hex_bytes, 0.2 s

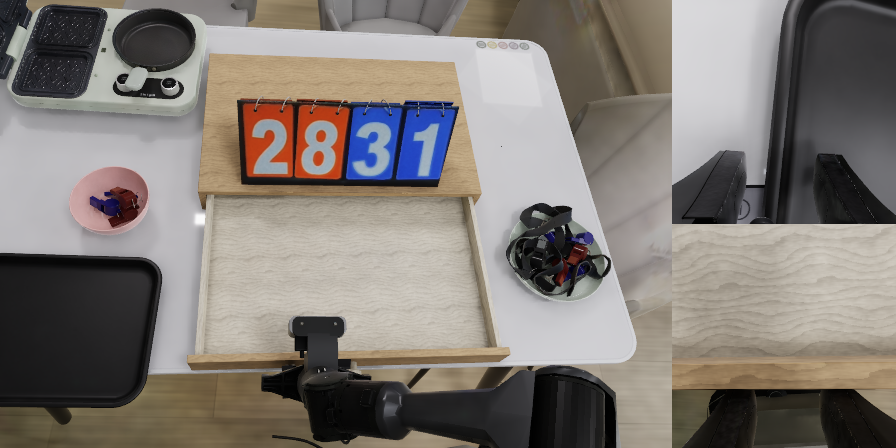R 35 824 185, -8 92 39, 100 7 6, 32. L -553 848 254, 19 90 40, 97 -23 5, 32. Camera 869, 8 88 47, 100 -10 0

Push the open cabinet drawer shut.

9437E888682985F8009D08008008008008008009D4
